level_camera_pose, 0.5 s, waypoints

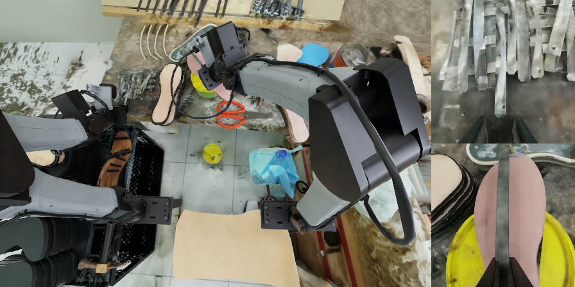R -44 486 381, -42 71 56, 81 0 59, 9. L -363 573 304, 4 71 71, 100 -1 -5, 22. Camera 586, -4 96 28, 100 4 0
R489622345458571556581500559009 L409643326504571571600499495022

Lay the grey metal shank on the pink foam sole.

R489625345461572557582500557003 L409644330504569573600499495022
